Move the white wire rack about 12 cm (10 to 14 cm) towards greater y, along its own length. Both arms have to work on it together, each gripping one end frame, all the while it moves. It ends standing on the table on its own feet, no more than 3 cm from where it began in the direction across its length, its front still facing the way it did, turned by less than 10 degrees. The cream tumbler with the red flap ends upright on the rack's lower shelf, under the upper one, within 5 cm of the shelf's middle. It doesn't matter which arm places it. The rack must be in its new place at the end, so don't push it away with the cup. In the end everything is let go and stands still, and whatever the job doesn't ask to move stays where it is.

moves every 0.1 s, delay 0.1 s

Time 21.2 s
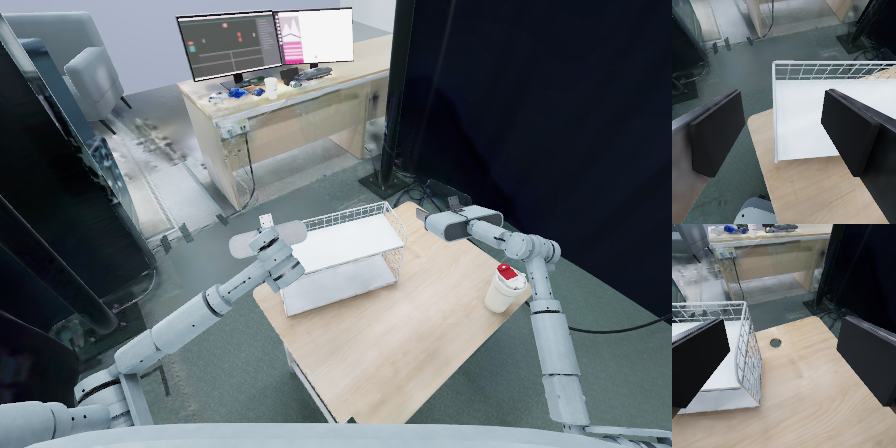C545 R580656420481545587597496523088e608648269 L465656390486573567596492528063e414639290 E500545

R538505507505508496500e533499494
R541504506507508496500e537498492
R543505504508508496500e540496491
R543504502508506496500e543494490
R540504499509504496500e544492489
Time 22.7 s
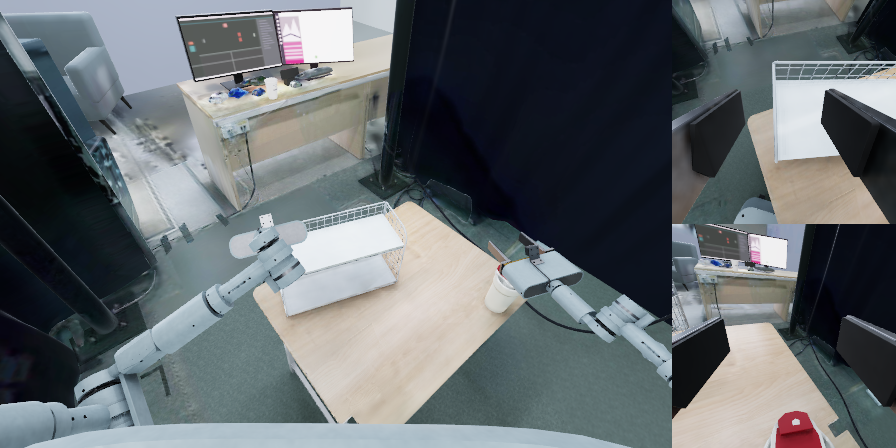C545 R631675399476521595596488527088e670626246 L465656390486573567596492528063e414639290 E500545

R527531458491492501500e526474482
R526528458490494501500e522476483
R524525460491494501500e518477484
R522521464492495501500e515480487
R518517470492497501500e511484490
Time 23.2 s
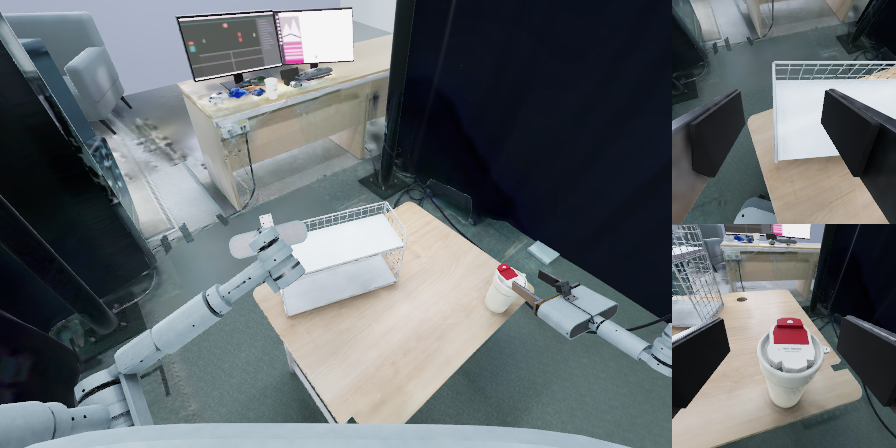C545 R643690378463535586591497540088e681614238 L465656390486573567596492528063e414639290 E500545

R513512478494498501500e508488493
R508507488497499500500e504493496
R504502496e501498498
hold
hold
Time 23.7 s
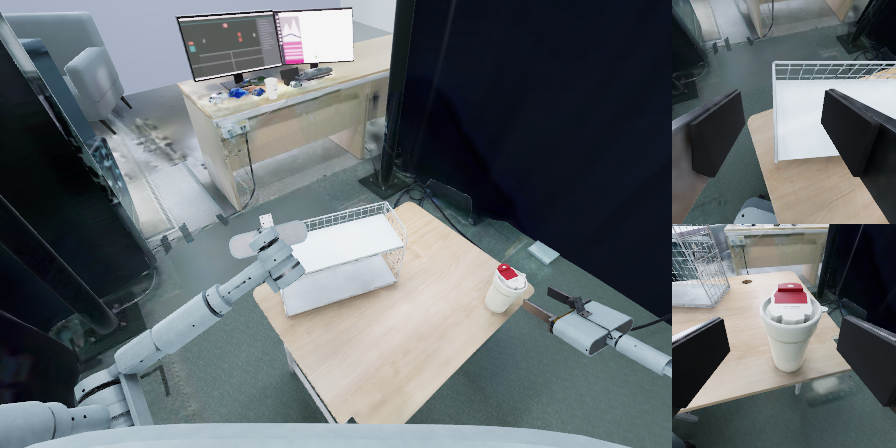C545 R647694371461541583591500542088e684611236 L465656390486573567596492528063e414639290 E500545

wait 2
R501504502e498504502
R503514507e492513508
R505527512e484522515
R504537515e477530520
R501543513e472532523
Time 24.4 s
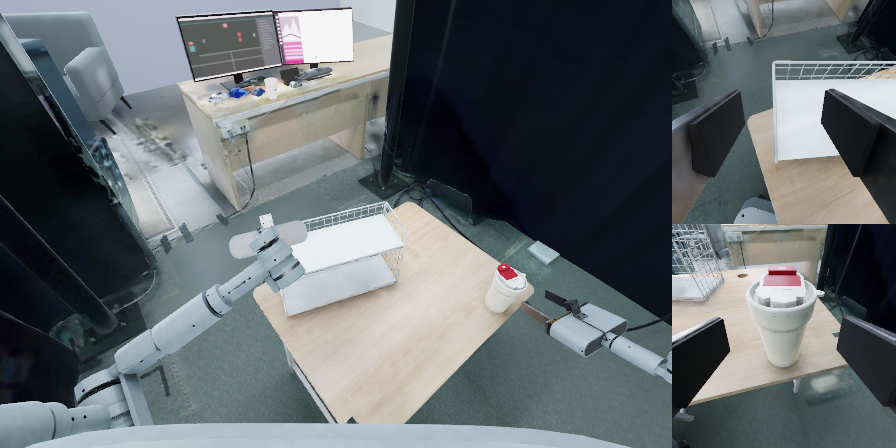C545 R650705375462541583591500542088e678618241 L465656390486573567596492528063e414639290 E500545

R497544510e470531523
R493541507e470527521
R491532503e476521516
R493519501e485512510
R497507501e494505504
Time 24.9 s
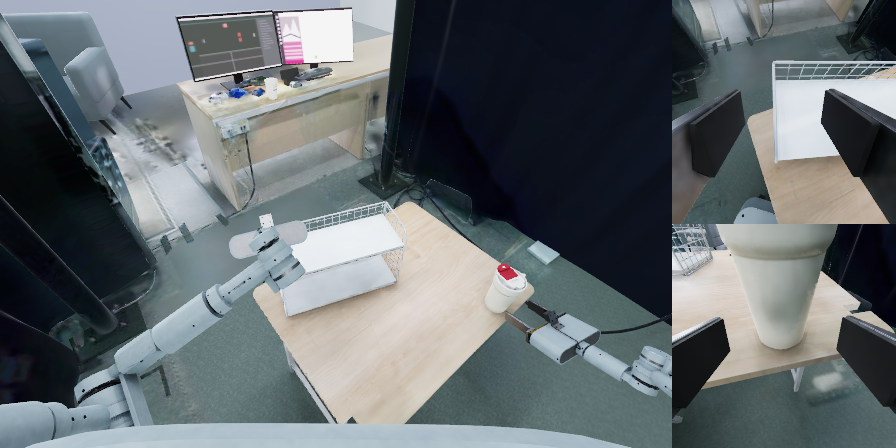C545 R647723378462541583591500542088e666630250 L465656390486573567596492528063e414639290 E500545

hold
hold
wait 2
R498500505
R495501511
R494500513
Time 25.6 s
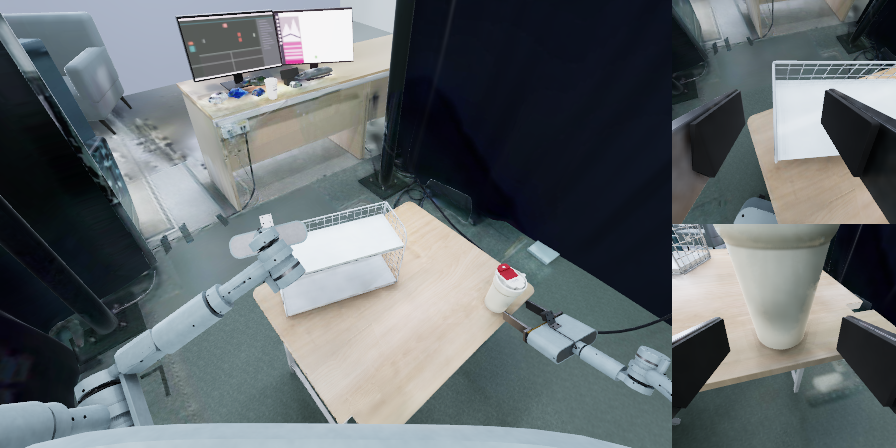C545 R646723381462540583591500542088e664631252 L465656390486573567596492528063e414639290 E500545

R493500513
R494501513
R493501513
R493500513
R495499509
